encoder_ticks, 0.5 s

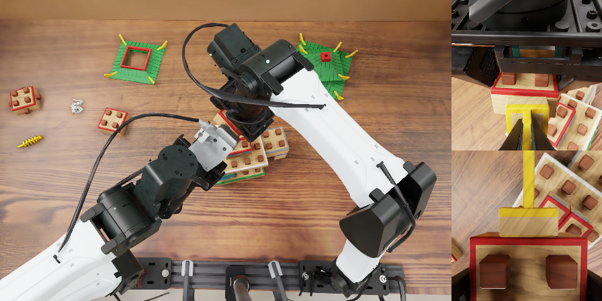R joints 40 106 108 -78 -1 84, 304 4 218, 17 18 -97, -68 -69 -25, 63. L joints -49 51 42 -17 -16 11, 244 39 252, 78 -47 -42, -60 -74 -29, 5. Camera -7 14 837, 36 2 -93, 2 -100 -1
2502,3256,3279,1162,2032,3000,63,1486,2633,2523,1860,1867,2170,5

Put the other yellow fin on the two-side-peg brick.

2502,3256,3279,1162,2033,3000,23,1490,2647,2527,1863,1868,2171,0
